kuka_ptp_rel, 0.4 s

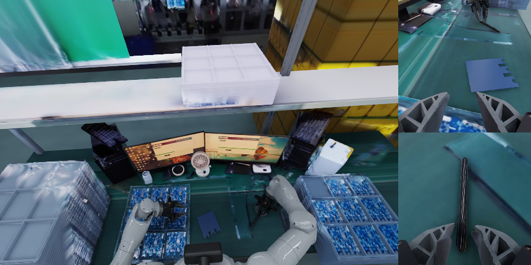R joints -13 -31 -16 -58 26 -54 83, 349 -379 24, -36 35 -86, 70 71 0, 28. L joints 85 -44 -80 -111 -11 28 -71, 358 106 125, 14 -79 -60, -98 -18 0, 34. Camera -51 -6 1248, 68 -1 -73, -5 -100 -4

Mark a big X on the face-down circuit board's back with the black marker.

R: PTP_REL {A1 2.40, A2 -1.36, A3 -6.20, A4 1.15, A5 0.59, A6 -1.32, A7 -3.79}
R: GRIP(26.5)
L: GRIP(33.0)
